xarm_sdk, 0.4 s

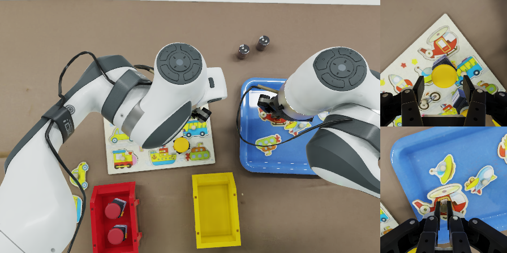R 562 -234 106, 0 -1 -100, -31 -95 1, 12. L 579 1 87, 0 0 -100, -57 -82 1, 59. Camera 423 -11 867, 14 0 -99, 0 -100 1
right.set_servo_cartesian([561.6, -233.7, 105.5, 179.2, -0.1, -18.1])
right.set_gripper_position(118)
left.set_servo_cartesian([579.4, 1.2, 86.5, 179.7, 0.0, -34.4])
left.set_gripper_position(571)

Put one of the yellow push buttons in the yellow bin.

right.set_servo_cartesian([560.0, -233.3, 104.9, 179.7, 0.2, -18.0])
right.set_gripper_position(0)
left.set_servo_cartesian([581.0, 0.7, 69.0, 179.6, 0.0, -34.4])
left.set_gripper_position(569)
